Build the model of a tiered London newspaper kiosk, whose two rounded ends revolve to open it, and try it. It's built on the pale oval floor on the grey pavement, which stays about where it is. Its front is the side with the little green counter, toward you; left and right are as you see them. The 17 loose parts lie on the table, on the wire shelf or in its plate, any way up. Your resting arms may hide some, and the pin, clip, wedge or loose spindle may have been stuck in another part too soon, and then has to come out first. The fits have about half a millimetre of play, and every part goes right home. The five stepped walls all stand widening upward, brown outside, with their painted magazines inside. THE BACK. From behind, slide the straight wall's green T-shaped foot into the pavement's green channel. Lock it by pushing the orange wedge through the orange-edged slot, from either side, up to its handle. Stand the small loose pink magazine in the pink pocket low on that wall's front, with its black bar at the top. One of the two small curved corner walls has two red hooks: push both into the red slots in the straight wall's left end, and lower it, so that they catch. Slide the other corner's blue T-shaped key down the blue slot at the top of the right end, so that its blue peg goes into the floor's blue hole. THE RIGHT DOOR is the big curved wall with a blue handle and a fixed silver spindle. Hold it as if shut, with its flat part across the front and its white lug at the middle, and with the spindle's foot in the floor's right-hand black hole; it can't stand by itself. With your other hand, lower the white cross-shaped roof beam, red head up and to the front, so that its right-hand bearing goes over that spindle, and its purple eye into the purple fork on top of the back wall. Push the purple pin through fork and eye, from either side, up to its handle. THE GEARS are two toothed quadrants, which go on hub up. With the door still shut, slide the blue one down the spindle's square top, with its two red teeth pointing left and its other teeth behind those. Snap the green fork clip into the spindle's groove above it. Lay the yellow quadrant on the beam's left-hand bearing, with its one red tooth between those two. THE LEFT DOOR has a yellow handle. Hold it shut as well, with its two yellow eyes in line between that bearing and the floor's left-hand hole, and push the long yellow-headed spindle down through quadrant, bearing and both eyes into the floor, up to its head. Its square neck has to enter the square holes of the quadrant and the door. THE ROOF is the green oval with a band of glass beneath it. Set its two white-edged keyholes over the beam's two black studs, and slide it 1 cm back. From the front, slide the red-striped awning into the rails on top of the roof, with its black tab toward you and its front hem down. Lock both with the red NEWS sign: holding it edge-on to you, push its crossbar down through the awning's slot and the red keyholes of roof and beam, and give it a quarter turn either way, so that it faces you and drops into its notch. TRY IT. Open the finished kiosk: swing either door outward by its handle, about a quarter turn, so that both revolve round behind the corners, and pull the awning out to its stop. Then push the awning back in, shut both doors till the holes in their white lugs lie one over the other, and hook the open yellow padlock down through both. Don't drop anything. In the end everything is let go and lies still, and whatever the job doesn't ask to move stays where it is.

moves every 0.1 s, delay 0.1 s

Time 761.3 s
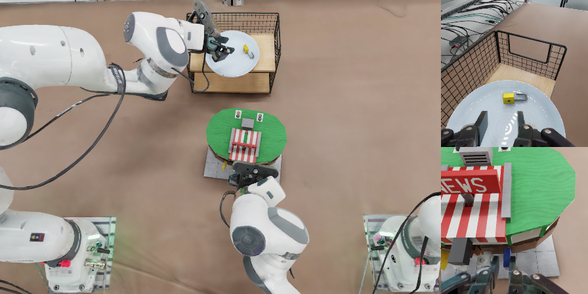C571 R517735311512579560598500481014e598644200 L501708409570564533543500410036e392615313

hold
R502499501
R501499501
hold
hold
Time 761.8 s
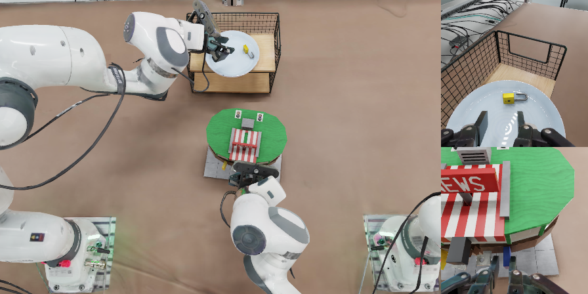C571 R517735311512580559598500481014e598643200 L501708409570564533543500410036e392615313

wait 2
R499499501
R499499501501501500500
R498499501
R498499501
R498499501
R498500501
R498500501
hold
R498500501
R498500501
R498500501
R498499501
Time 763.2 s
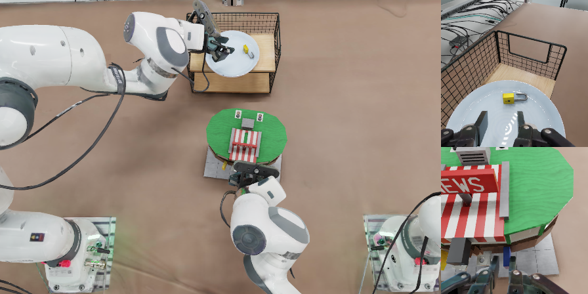C571 R517735311512580559598500480014e598643200 L501708409570564533543500410036e392615313

R498499502
R499499503
R499499503
R500499504
R500499504
R500499503
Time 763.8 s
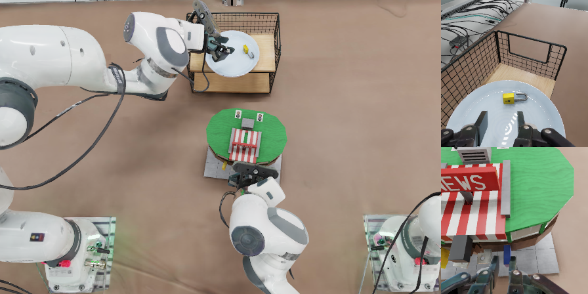C571 R517735311512579559598500480014e598644200 L501708409570564533543500410036e392615313

R500500503
hold
hold
hold
hold
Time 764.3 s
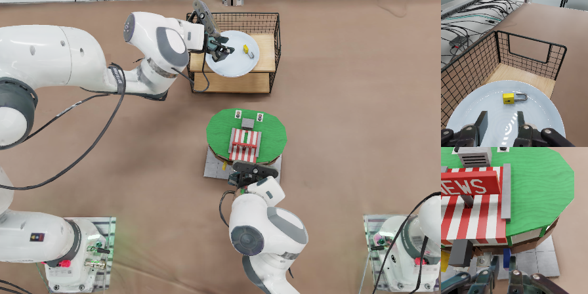C571 R517734312512579560598500480014e597644200 L501708409570564533543500410036e392615313

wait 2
R499499498500500500507
R499498497500500500507
R499495495500500500507
R499493493
R499488490
R500485487
